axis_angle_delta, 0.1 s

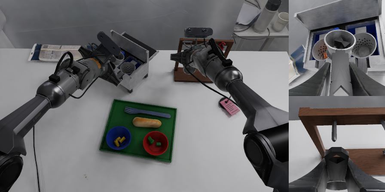R 564 -182 150, 68 -2 -73, -6 -100 -3, 20. L 524 102 170, 73 -20 -65, -56 -73 -40, 20. Camera 39 -18 722, 54 0 -84, 0 -100 0

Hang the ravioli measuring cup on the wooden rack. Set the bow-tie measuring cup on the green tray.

right position: 0.2 0.2 0.8; rotation: 0.60 -0.79 0.13 1.1; gripper: 0.0
left gripper: 0.0
